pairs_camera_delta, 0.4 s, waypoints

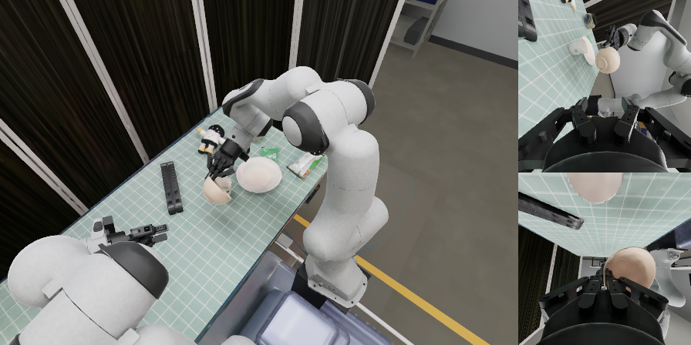R -179 21 1043, -58 81 -11, 79 52 -33, 4. L -297 188 893, 86 -18 47, 31 -53 -79, 70. Camera 1049, 0 -60 -80

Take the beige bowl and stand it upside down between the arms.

R: position x=-24 y=+16 z=-20 rotation rx=-5.4 ry=-5.9 rz=+5.2 grip=-4 | L: position x=+3 y=-14 z=+16 rotation rx=-0.3 ry=+3.0 rz=-9.4 grip=+1
